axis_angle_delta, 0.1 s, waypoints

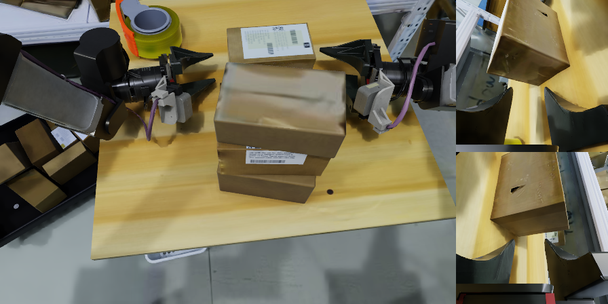R 476 -181 49, 21 97 -11, 36 3 93, 46. L 463 40 50, 24 -97 -10, -50 -4 -86, 47. Camera 53 -16 528, 44 3 -90, 2 -100 -3

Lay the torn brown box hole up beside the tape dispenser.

right position: 0.4 0.4 1.0; rotation: 0.20 -0.86 0.48 1.4
left position: 0.3 -0.3 1.4; rotation: -0.26 -0.91 -0.34 2.2; gripper: 4.6
